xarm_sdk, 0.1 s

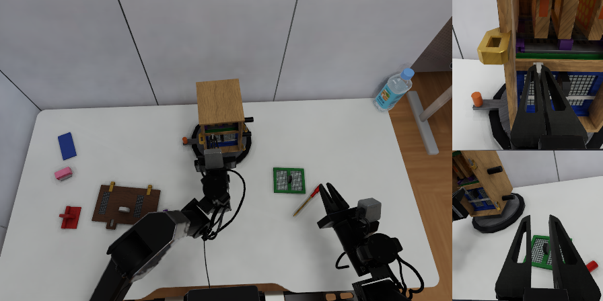R 286 -259 178, 96 27 -8, 24 -92 -30, 18. L 455 10 129, 100 5 0, 5 -100 3, 4. Camera 72 -12 879, 42 -1 -91, -5 -100 -1
right.set_servo_cartesian([285.6, -258.7, 177.8, -104.3, -72.0, -60.4])
right.set_gripper_position(161)
left.set_servo_cartesian([455.0, 10.3, 128.9, 94.2, -88.1, 88.9])
left.set_gripper_position(39)

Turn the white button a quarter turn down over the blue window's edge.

right.set_servo_cartesian([285.7, -258.7, 177.9, -104.6, -72.0, -60.2])
right.set_gripper_position(170)
left.set_servo_cartesian([455.0, 11.0, 129.7, 93.8, -87.7, 89.3])
left.set_gripper_position(138)
